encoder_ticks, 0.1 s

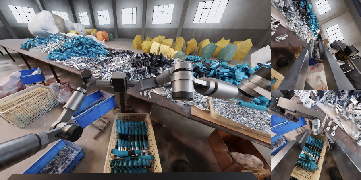R joints 3 83 18 -103 -129 -92 -111, 599 -56 145, 69 27 -67, 36 -93 0, 33. L joints -144 -104 100 -60 -80 76 -3, 634 -44 156, 0 -100 -4, -40 -4 91, 12. Torso joints 164. Base. Camera 137 0 449, 83 -1 -56, -1 -100 1
2080,2994,2248,871,583,1003,786,33,411,861,3180,1365,1140,2910,2012,12,164,0,0,2048

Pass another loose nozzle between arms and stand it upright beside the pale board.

2097,2994,2259,870,599,988,786,34,411,861,3180,1365,1140,2910,2012,0,164,0,0,2048
